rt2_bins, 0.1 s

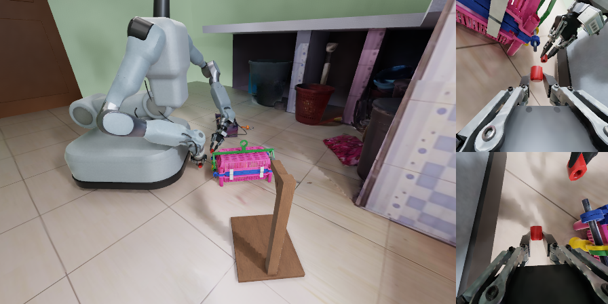R 130 -55 44, -5 51 -86, 100 8 -1, 24. L 195 63 85, -33 -77 -55, -76 -13 64, 24. Camera 328 -1060 712, -2 87 -49, 100 3 0

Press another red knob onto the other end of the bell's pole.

0 132 106 132 128 128 130 255 128 128 128 128 128 128 255
